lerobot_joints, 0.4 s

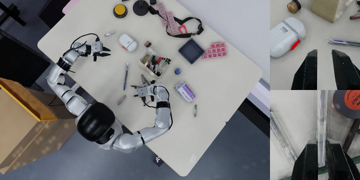R joints -81 -39 86 26 11 -14 72, 276 -71 21, -24 16 -96, 63 78 -3, 8. L joints -9 71 9 -1 -43 27 -57, 299 226 133, 55 -66 -51, -77 -64 1, 16. Camera 138 -98 1328, 8 8 -99, 63 -77 -1
{"right_j1.pos": -80.8, "right_j2.pos": -39.5, "right_j3.pos": 86.4, "right_j4.pos": 25.8, "right_j5.pos": 10.7, "right_j6.pos": -14.0, "right_j7.pos": 71.8, "right_grip.pos": 10, "left_j1.pos": -8.9, "left_j2.pos": 70.7, "left_j3.pos": 9.4, "left_j4.pos": -1.2, "left_j5.pos": -43.0, "left_j6.pos": 26.8, "left_j7.pos": -57.4, "left_grip.pos": 20}

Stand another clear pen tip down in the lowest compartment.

{"right_j1.pos": -85.2, "right_j2.pos": -43.6, "right_j3.pos": 83.7, "right_j4.pos": 13.3, "right_j5.pos": 17.3, "right_j6.pos": -5.3, "right_j7.pos": 75.4, "right_grip.pos": 0, "left_j1.pos": -8.9, "left_j2.pos": 70.7, "left_j3.pos": 9.4, "left_j4.pos": -1.2, "left_j5.pos": -43.0, "left_j6.pos": 26.8, "left_j7.pos": -57.4, "left_grip.pos": 19}
